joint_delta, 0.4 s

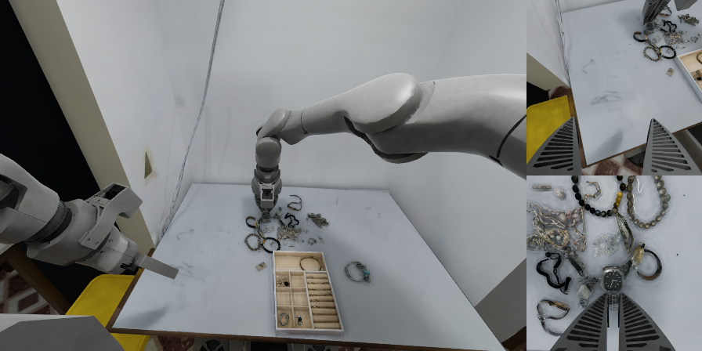R joints 11 6 -136 -42 -6 36 41, 394 10 28, 29 0 -96, -1 100 0, 17. L joints 154 75 -73 -143 -132 65 48, 62 274 145, 38 -14 -91, -35 -94 0, 119. Base. Camera -236 23 577, 85 0 -53, 1 -100 2

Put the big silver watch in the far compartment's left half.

R567459513388541459542483
